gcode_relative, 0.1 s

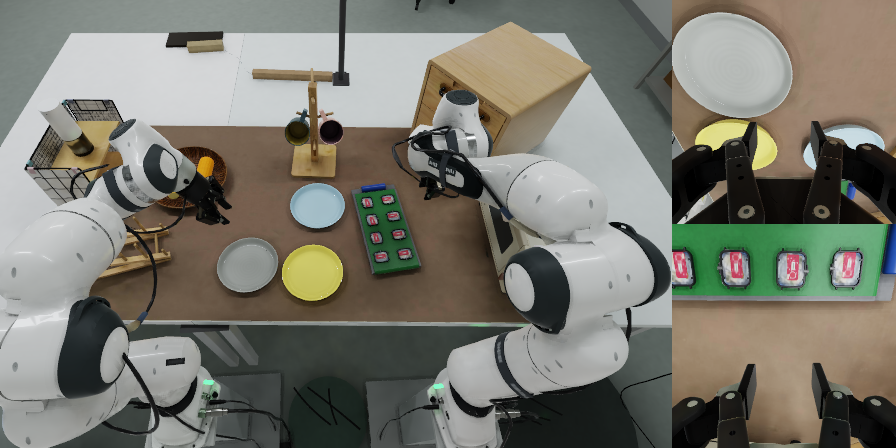R 518 -300 161, -1 0 -100, 98 17 -1, 47. L 419 279 178, 0 -40 -91, 100 2 0, 49. Camera -156 -12 1037, 53 -2 -85, -1 -100 2

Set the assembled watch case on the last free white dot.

T1 G91 G1 X-0.2 Y-0.5 Z-0.4 A0.0 B0.0 C0.0 S46.3
T2 G91 G1 X0.0 Y0.0 Z0.0 A0.0 B0.0 C0.0 S48.3
